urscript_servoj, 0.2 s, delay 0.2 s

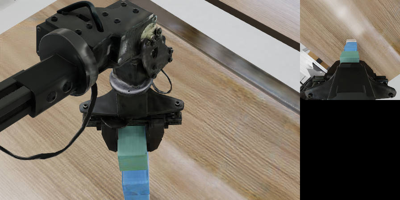R joints 7 -13 24 0 78 -40, 242 29 161, -1 0 -100, 72 -70 -1, 30. Camera 42 -189 596, 45 43 -78, 69 -72 0
servoj([0.1262, -0.2200, 0.4121, 0.0014, 1.3592, -0.6937])
rq_move(108)

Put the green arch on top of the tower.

servoj([0.1183, -0.2126, 0.4501, 0.0015, 1.3107, -0.7079])
rq_move(170)
